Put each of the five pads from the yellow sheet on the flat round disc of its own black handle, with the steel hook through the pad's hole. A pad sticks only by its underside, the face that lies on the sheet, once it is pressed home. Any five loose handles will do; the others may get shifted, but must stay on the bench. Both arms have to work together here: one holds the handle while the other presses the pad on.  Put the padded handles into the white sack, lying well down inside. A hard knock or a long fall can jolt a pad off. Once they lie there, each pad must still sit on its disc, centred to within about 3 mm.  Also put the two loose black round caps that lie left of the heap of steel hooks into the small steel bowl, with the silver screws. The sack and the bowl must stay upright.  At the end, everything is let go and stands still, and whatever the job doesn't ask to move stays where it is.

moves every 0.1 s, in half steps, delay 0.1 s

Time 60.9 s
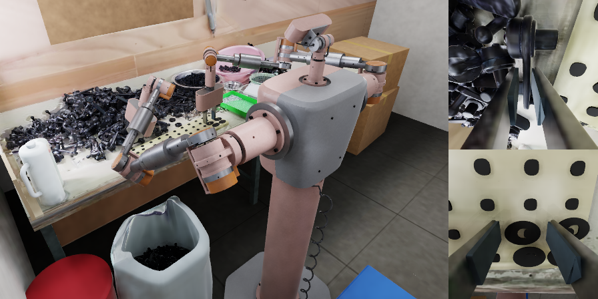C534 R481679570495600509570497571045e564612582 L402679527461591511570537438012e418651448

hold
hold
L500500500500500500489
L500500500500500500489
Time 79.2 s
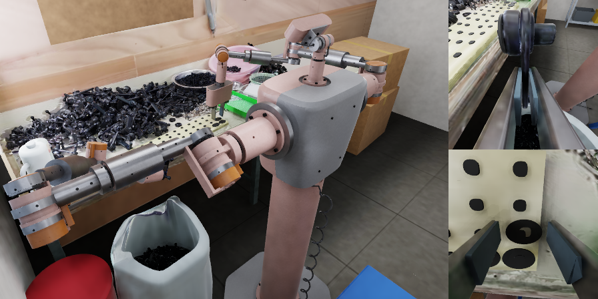C534 R490680580491599505568503573045e576612595 L443675474549549572584497446006e412593353

hold
hold
hold
hold
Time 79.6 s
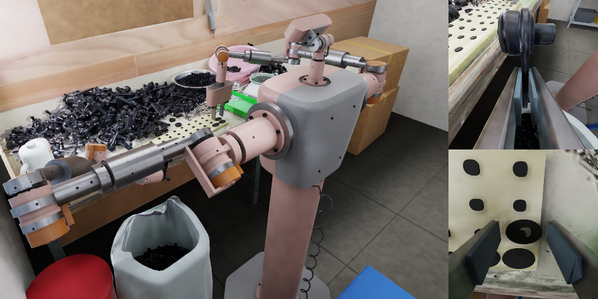C534 R490680580491599505568503573045e576612595 L443675474548549572584497446006e412593353

L500502500500502500495e499502502
L503510497500506503495e497506503
L505520497501510508495e493512505
L507528495503514513495e491518508
L508538491503518515495e488522511
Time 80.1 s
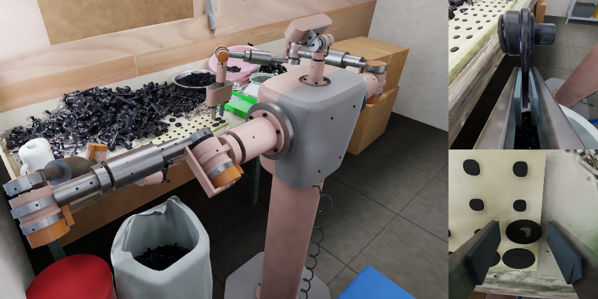C534 R490680580491599505568503573045e576612595 L444679473550552569580502441006e411595354

L510548488503522518495e486528514
L512556486506528521495e486534517
L510562485505530522495e485542518
L509570484505532525495e485546518
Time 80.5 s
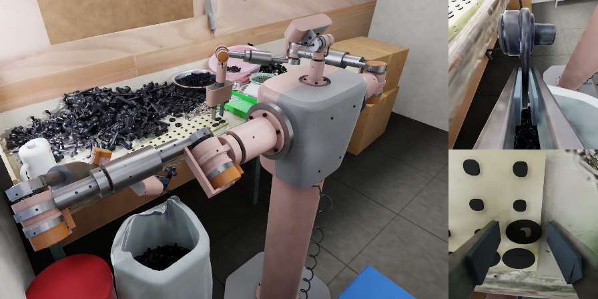C534 R490680580491599505568503573045e576612595 L445690470554558561566516427006e408601357

L510578482508538528495e485552521
L508584481507540529495e485556524
L505586481508540531495e488558524
L505590481508542531495e491562524
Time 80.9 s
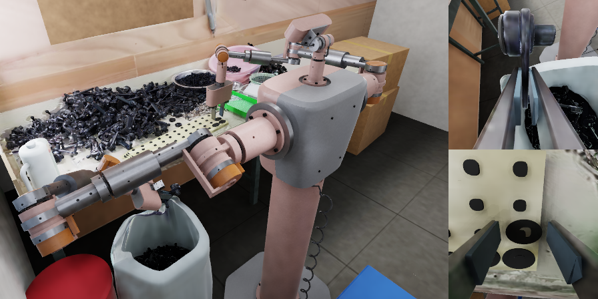C534 R490680580491599505568503573045e576612595 L447707466556567549536533413006e405612361

L502596479508544531495e493568523
L500596482510546532495e496570523
L499598483510546532495e502572523
L494600485511546533495e505574522
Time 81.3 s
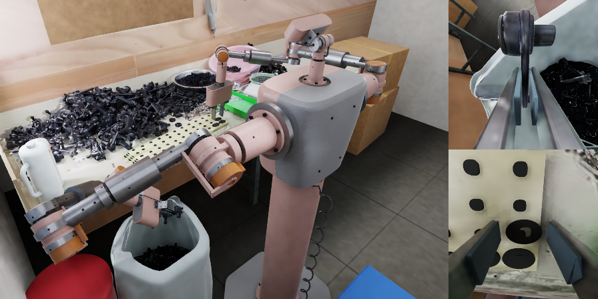C534 R490680580491599505568503573045e576612595 L446727462553577535496544410006e404626366

L493598486510546532495e509574521
L493596489510546532495e513576522
L491592495510546532495e517574520
L490588497507544532495e521574518
